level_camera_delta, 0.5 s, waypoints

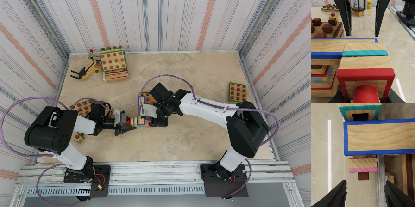R -21 756 331, -46 89 -1, 0 1 100, 42. L -110 781 325, 97 24 3, 4 -2 -100, 31. Camera 845, -1 87 49, 100 1 0

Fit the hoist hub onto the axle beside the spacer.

R537434531501494498517 L500500500501500500469
